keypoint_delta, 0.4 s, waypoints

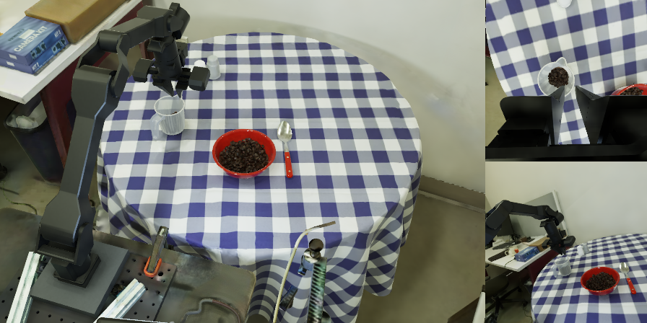R -179 764 925, 4 98 18, 98 1 -22, 17. Camera 903, 0 74 67, 100 1 0

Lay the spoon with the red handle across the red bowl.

R629512406488493521500495524
